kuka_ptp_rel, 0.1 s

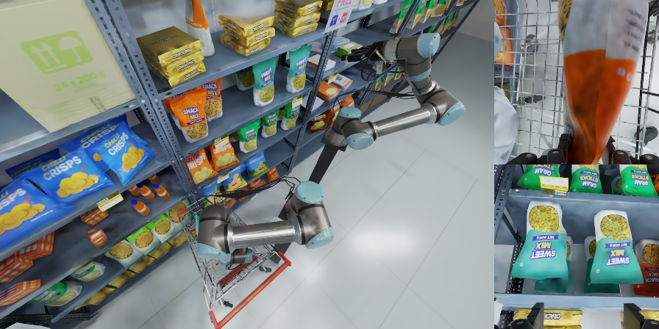R joints 129 -159 123 -103 -138 31, 131 -283 393, 87 -25 -42, 28 96 -1, 79. L joints 128 6 101 -204 -100 -37, 295 641 -620, 20 -6 -98, -94 28 -21, 36. Camera 5 788 844, 32 -50 -81, -84 -54 0

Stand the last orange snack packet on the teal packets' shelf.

R: GRIP(79.9)
L: PTP_REL {A1 0.76, A2 -2.18, A3 0.97, A4 2.18, A5 -0.80, A6 -0.22}
L: GRIP(0.3)
